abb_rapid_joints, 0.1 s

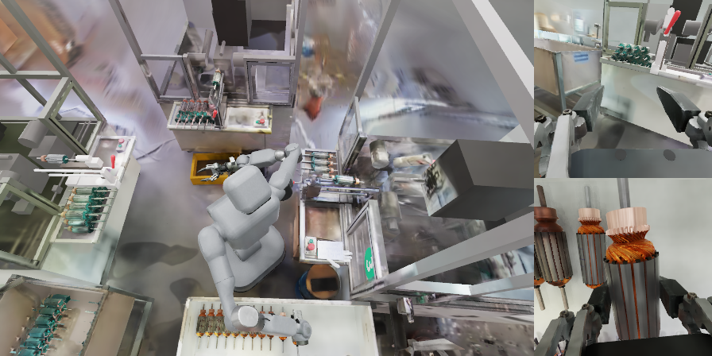R joints 21 73 -96 59 5 11 -51, 546 -110 115, 0 0 -100, 57 82 0, 53. L joints -66 38 -118 -91 61 -29 -25, -502 -31 403, -31 -95 0, -94 30 12, 65. Camera 440 -235 1852, -39 32 -86, 63 78 0
T_ROB_R: MoveAbsJ [20.7,72.8,-95.9,59.1,5.1,11.1,-51.2], vmax, fine, tool0;
T_ROB_R: g_MoveTo 52.9;
T_ROB_L: MoveAbsJ [-65.9,37.8,-118.4,-90.8,61.0,-29.4,-24.7], vmax, fine, tool0;
T_ROB_L: g_MoveTo 65.3;

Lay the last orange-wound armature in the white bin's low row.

T_ROB_R: MoveAbsJ [18.6,73.7,-95.8,57.9,5.7,8.9,-50.3], vmax, fine, tool0;
T_ROB_R: g_MoveTo 11.7;
T_ROB_L: g_MoveTo 66.2;
